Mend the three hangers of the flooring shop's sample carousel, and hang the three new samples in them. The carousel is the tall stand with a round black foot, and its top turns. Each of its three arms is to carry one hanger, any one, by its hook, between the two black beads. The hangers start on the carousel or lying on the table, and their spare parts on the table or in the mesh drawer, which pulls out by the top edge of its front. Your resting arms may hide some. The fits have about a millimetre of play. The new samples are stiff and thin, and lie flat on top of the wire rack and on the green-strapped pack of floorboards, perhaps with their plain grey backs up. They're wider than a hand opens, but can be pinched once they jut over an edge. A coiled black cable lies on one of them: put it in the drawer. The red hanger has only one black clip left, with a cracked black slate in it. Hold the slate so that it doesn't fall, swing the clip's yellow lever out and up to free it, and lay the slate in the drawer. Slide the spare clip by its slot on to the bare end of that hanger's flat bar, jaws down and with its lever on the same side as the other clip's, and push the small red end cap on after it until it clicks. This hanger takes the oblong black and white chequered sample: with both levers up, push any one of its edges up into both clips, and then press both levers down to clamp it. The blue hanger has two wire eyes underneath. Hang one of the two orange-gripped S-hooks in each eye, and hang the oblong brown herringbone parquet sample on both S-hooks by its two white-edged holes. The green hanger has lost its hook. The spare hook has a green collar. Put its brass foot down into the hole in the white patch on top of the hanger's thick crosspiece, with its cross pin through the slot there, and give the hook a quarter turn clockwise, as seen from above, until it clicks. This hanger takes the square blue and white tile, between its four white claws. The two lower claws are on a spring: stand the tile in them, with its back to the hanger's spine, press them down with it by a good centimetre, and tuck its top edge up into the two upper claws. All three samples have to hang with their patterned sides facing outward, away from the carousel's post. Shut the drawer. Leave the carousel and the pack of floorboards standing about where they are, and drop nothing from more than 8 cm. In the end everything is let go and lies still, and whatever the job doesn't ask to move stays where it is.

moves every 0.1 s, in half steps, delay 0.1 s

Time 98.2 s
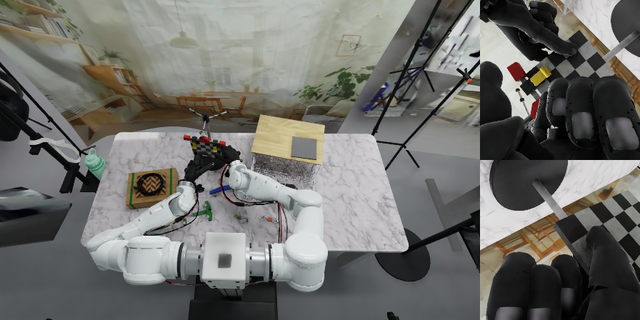C558 R472776430408523531466491406006e565733341 L464759409588513546453511588059e382735303

L448478517
L448478517
L441476519
L447478519
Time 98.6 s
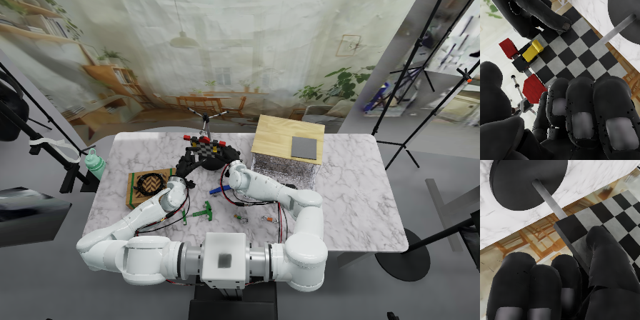C558 R472776430408523531466491406006e565733341 L453754413588513545453511588059e378730302

L474502516
L496524516
L502538507
L501540499
